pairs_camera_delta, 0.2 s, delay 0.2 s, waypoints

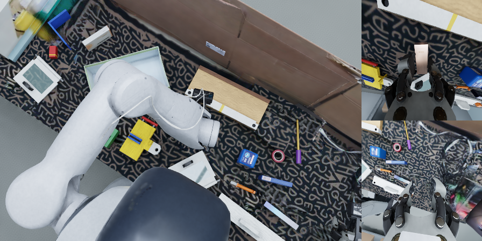R 467 293 1001, 12 -36 92, 98 21 -4, 41. L 71 14 1233, 6 -7 100, 98 21 -4, 28. Camera 1272, 0 -17 -99

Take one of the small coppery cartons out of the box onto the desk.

R: position x=+0 y=+0 z=+0 rotation rx=-0.1 ry=+0.0 rz=+0.0 grip=-1 | L: position x=+2 y=+6 z=+33 rotation rx=+0.4 ry=-0.2 rz=+0.4 grip=-28
